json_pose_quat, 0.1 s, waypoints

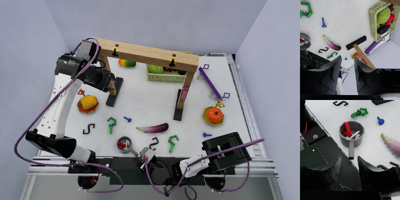R 34 66 61, 61 76 -23, 78 -62 1, 39. L 282 178 302, 42 -17 -89, 80 -40 45, 30. Camera -172 21 944, 51 -1 -86, 0 -100 1
{"right": {"position": [0.034, 0.066, 0.061], "rotation": [0.266, -0.705, -0.343, -0.561], "gripper": 0.039}, "left": {"position": [0.282, 0.178, 0.302], "rotation": [0.187, 0.825, 0.516, 0.137], "gripper": 0.030}}

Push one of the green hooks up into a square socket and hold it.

{"right": {"position": [0.027, 0.039, 0.041], "rotation": [0.174, -0.690, -0.454, -0.536], "gripper": 0.038}, "left": {"rotation": [0.192, 0.824, 0.516, 0.137], "gripper": 0.029}}
